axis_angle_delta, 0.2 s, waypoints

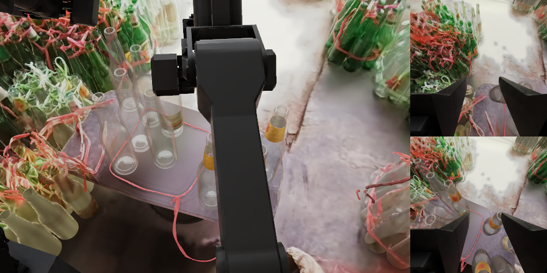R 380 -89 307, 67 25 -70, 35 -94 0, 48. L 501 263 282, 68 4 -73, 7 -100 1, 48. Camera -13 -195 696, 55 16 -82, 29 -96 0

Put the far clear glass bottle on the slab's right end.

right position: 4.5 6.5 -0.5; rotation: 0.06 -0.20 0.98 5.6; gripper: 4.8
left position: 0.0 0.2 -0.1; rotation: -0.29 0.38 -0.88 0.5
